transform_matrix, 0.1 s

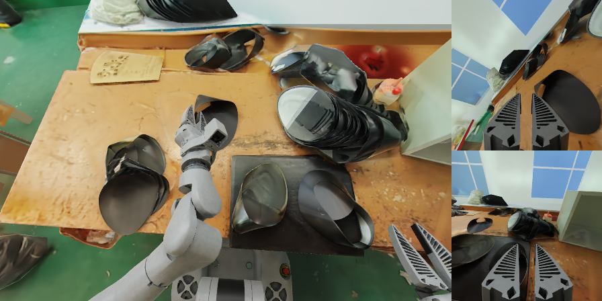R 337 -391 197, 90 9 -43, 11 -99 3, 42. L 661 138 160, 89 20 -40, -18 -66 -73, 29. Camera 334 -4 668, 36 6 -93, 6 -100 -4
right matrix: 0.427 0.111 0.897 0.337 0.078 -0.993 0.086 -0.391 0.901 0.034 -0.433 0.197; gripper: 0.042
left matrix: 0.410 -0.176 0.895 0.661 -0.727 -0.656 0.204 0.138 0.551 -0.734 -0.397 0.160; gripper: 0.029

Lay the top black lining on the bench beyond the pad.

right matrix: 0.427 0.110 0.898 0.337 0.078 -0.993 0.085 -0.391 0.901 0.034 -0.432 0.197; gripper: 0.044
left matrix: 0.413 -0.177 0.893 0.660 -0.726 -0.656 0.206 0.139 0.549 -0.734 -0.400 0.158; gripper: 0.030
